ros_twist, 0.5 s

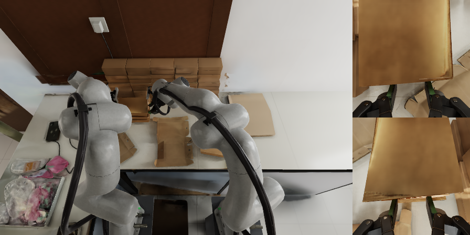R 596 192 118, 0 67 -75, 100 4 3, 52. L 589 407 133, 6 -39 -92, -100 -4 -5, 51. Camera -110 -6 1099, 55 2 -84, 1 -100 -2

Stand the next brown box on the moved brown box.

right_twist: {linear: {x: -0.001, y: 0.017, z: 0.000}, angular: {x: 0.00, y: 0.00, z: 0.00}}
right_gripper: {position: 0.051}
left_twist: {linear: {x: 0.000, y: -0.014, z: -0.002}, angular: {x: 0.01, y: 0.01, z: -0.01}}
left_gripper: {position: 0.051}
